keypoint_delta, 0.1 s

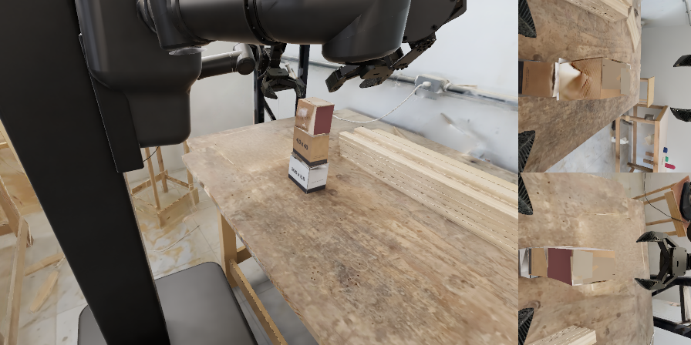R 216 220 772, -28 70 66, 92 0 39, 94. L 111 318 1019, 33 37 -87, -92 -6 -38, 94. Camera 576, 0 51 86, 100 0 0

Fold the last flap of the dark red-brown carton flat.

R501498499496501499505500503 L500500500496500498504500502
